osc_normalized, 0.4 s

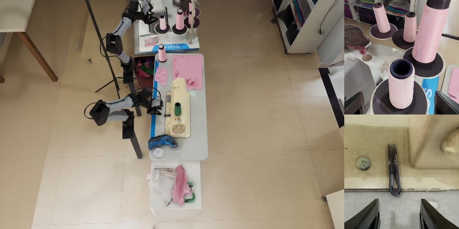R 233 -179 81, 72 -15 -68, -12 -99 9, 40. L 238 498 303, 86 34 -39, 38 -93 2, 68. Camera 262 -1008 1647, 3 45 -89, 100 -8 -1

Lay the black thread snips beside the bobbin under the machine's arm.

[0.001, 0.003, 0.000, 0.007, -0.011, -0.001, 0.16, 0.000, 0.000, 0.000, 0.000, 0.000, 0.000, -0.39]
